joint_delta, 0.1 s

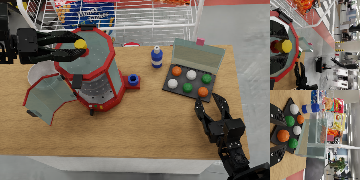R joints -11 -63 61 -82 -63 -38 -7, 504 -382 41, 96 18 -23, 19 -98 0, 47. L joints -52 36 -40 -93 39 33 -49, 566 1 284, 22 -90 -37, -97 -24 -1, 31. Camera 151 -204 851, 43 8 -90, 1 -100 -9

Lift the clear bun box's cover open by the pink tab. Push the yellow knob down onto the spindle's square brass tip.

R478543498555500511525501 L504501500499499497501525
